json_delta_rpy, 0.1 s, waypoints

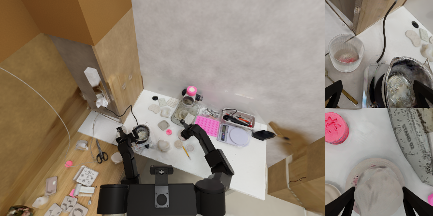R 511 -190 37, 32 29 -90, 67 -74 0, 64. L 451 221 148, 79 0 -61, 28 -88 37, 99. Camera -99 7 1268, 57 -2 -82, -2 -100 1

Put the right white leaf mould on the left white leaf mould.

{"right": {"position": {"x": -0.4, "y": 3.4, "z": -2.0}, "rotation": {"roll": -0.4, "pitch": 0.1, "yaw": 0.6}, "grip": 0.50}, "left": {"position": {"x": -1.0, "y": -1.0, "z": -2.0}}}
